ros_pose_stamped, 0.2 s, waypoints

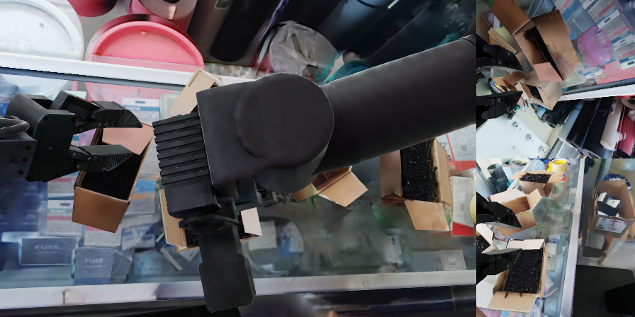R 283 -27 141, 5 -53 -84, -8 84 -54, 37. L 378 138 143, 23 -77 -60, 74 -27 62, 36. Camera 163 204 753, 27 -33 -90, -10 -94 31
right_pose: {position: {x: 0.2833, y: -0.0269, z: 0.1405}, orientation: {x: -0.044, y: 0.959, z: -0.279, w: 0.013}}
right_gripper: {position: 0.0366}
left_pose: {position: {x: 0.3784, y: 0.1380, z: 0.1427}, orientation: {x: 0.791, y: 0.417, z: -0.089, w: 0.439}}
left_gripper: {position: 0.0360}

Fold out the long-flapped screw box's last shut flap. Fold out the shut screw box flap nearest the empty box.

right_pose: {position: {x: 0.2829, y: -0.0282, z: 0.1342}, orientation: {x: -0.040, y: 0.960, z: -0.278, w: 0.012}}
right_gripper: {position: 0.0353}
left_pose: {position: {x: 0.3759, y: 0.1393, z: 0.1357}, orientation: {x: 0.790, y: 0.418, z: -0.089, w: 0.440}}
left_gripper: {position: 0.0354}
